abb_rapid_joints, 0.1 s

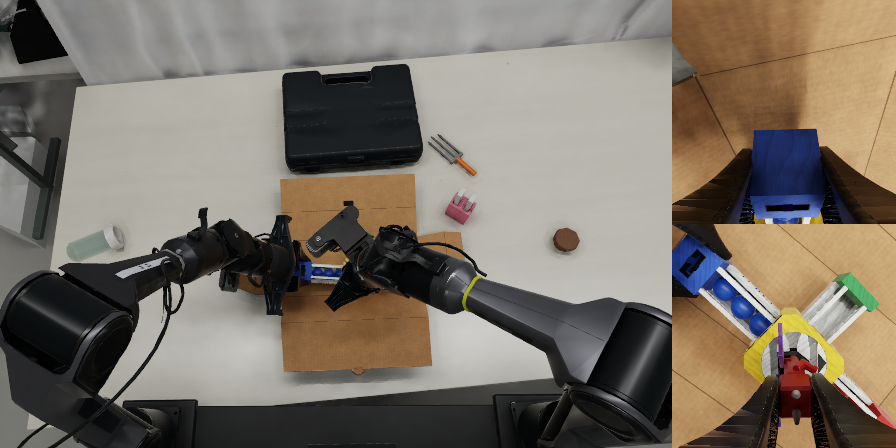R joints 50 98 -62 -11 46 18, 238 -32 118, 26 10 -96, 66 -75 10, 17. L joints -28 105 -44 -53 25 -65, 260 73 46, 10 -45 -89, 98 -8 16, 32. Camera -2 1 868, 39 1 -92, -1 -100 -2
T_ROB_R: MoveAbsJ [49.7,98.2,-62.0,-11.4,45.8,18.3], vmax, fine, tool0;
T_ROB_R: g_MoveTo 16.7;
T_ROB_L: MoveAbsJ [-28.4,104.5,-44.4,-53.1,25.4,-64.7], vmax, fine, tool0;
T_ROB_L: g_MoveTo 31.8;

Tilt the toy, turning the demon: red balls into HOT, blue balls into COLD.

T_ROB_R: MoveAbsJ [48.1,100.5,-66.3,-8.2,50.8,45.2], vmax, fine, tool0;
T_ROB_R: g_MoveTo 0.0;
T_ROB_L: MoveAbsJ [-28.1,105.3,-48.0,-44.3,30.1,-74.6], vmax, fine, tool0;
T_ROB_L: g_MoveTo 0.0;
